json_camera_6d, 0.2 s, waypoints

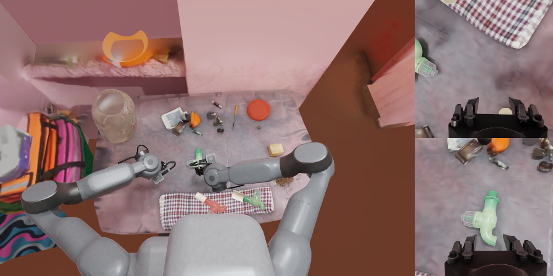R -21 143 1309, -20 1 98, 96 -22 20, 51. L -238 163 1286, -2 22 97, -81 57 -15, 57. Camera 1355, 1 -36 -93
{"right": {"position": [-0.021, 0.143, 1.309], "rotation": [-0.217, -0.976, -0.036, 0.955, -0.219, 0.198], "gripper": 0.051}, "left": {"position": [-0.238, 0.163, 1.286], "rotation": [0.588, 0.792, -0.166, -0.808, 0.569, -0.150], "gripper": 0.057}}

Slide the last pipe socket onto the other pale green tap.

{"right": {"position": [-0.025, 0.122, 1.317], "rotation": [-0.124, -0.991, -0.043, 0.972, -0.130, 0.197], "gripper": 0.052}, "left": {"position": [-0.258, 0.155, 1.288], "rotation": [0.541, 0.840, -0.045, -0.834, 0.528, -0.162], "gripper": 0.058}}
